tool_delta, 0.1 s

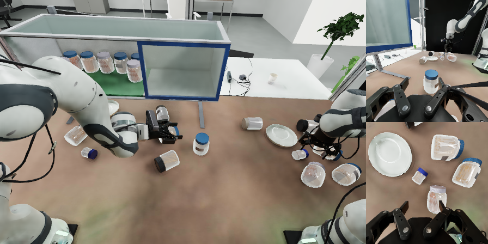R 653 687 491, 4 100 -7, 80 -8 -60, 88. L 3 652 593, 93 24 30, 31 -2 -95, 87. Camera 822, 2 71 71, 100 -3 0

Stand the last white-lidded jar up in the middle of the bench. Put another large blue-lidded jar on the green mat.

R522522512501488506499 L481503531494497503501
